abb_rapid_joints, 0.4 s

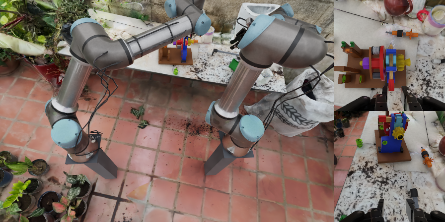R joints 55 -80 102 -98 -55 60, 555 -448 162, 16 59 -79, 98 -18 6, 39. L joints 30 -51 49 -95 -78 123, 562 -174 224, 23 0 -97, -3 -100 -1, 25. Camera -341 3 944, 49 -4 -87, -4 -100 2
T_ROB_R: MoveAbsJ [55.3,-79.6,102.4,-97.8,-55.1,60.0], vmax, fine, tool0;
T_ROB_R: g_MoveTo 39.4;
T_ROB_L: MoveAbsJ [30.4,-50.7,49.0,-94.7,-78.3,122.8], vmax, fine, tool0;
T_ROB_L: g_MoveTo 25.2;

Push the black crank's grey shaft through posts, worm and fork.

T_ROB_R: MoveAbsJ [54.0,-67.7,101.4,-113.6,-51.5,53.3], vmax, fine, tool0;
T_ROB_R: g_MoveTo 40.0;
T_ROB_L: MoveAbsJ [30.4,-50.8,49.0,-94.6,-78.3,122.8], vmax, fine, tool0;
